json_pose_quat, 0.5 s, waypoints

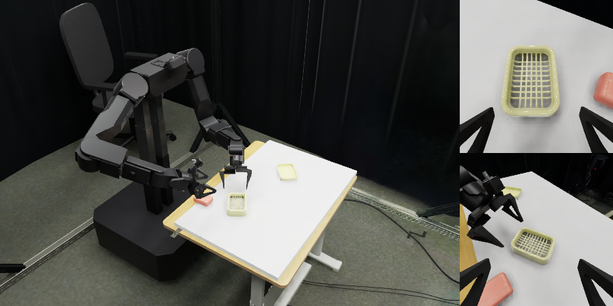R 448 -250 174, 52 74 -42, 82 -57 0, 98. L 472 -92 63, 39 -64 -66, -85 -52 0, 98. Camera 1246 -1299 1225, -46 69 -56, 83 55 0
{"right": {"position": [0.448, -0.250, 0.174], "rotation": [0.248, -0.748, -0.389, -0.476], "gripper": 0.098}, "left": {"position": [0.472, -0.092, 0.063], "rotation": [0.203, 0.794, -0.444, 0.361], "gripper": 0.098}}

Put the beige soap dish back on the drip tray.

{"right": {"position": [0.448, -0.250, 0.173], "rotation": [0.249, -0.748, -0.390, -0.476], "gripper": 0.100}, "left": {"position": [0.477, -0.087, 0.039], "rotation": [0.202, 0.794, -0.444, 0.364], "gripper": 0.100}}
